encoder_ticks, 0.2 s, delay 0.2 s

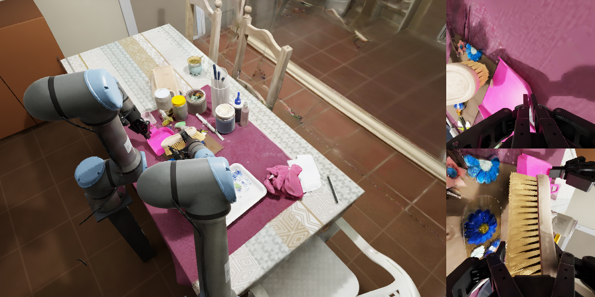R joints -29 -128 -111 26 105 -120, 412 305 105, 16 83 -53, -22 55 80, 67. L joints -18 -85 -138 -68 72 218, 284 480 48, 18 -41 -89, -55 71 -44, 6. Camera 79 -459 1082, 35 50 -79, 82 -58 0
1715,596,782,2339,3245,687,67,1839,1082,479,1275,2871,4524,6

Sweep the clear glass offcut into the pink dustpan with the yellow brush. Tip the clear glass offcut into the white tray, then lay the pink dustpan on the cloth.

1726,585,802,2331,3236,693,28,1839,1082,479,1275,2871,4524,0
